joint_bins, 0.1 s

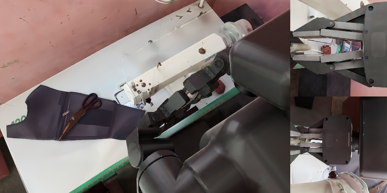R joints -21 -36 74 -151 42 88 76, 190 -9 205, -3 47 -88, 100 7 0, 25. L joints 34 21 -20 -135 -26 21 -64, 184 -5 166, 6 -84 -54, -100 -7 0, 10. Camera 83 240 939, 25 -15 -96, -53 -85 0

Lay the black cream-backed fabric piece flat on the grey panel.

130 127 127 128 128 127 127 61 128 128 128 128 128 128 128 0
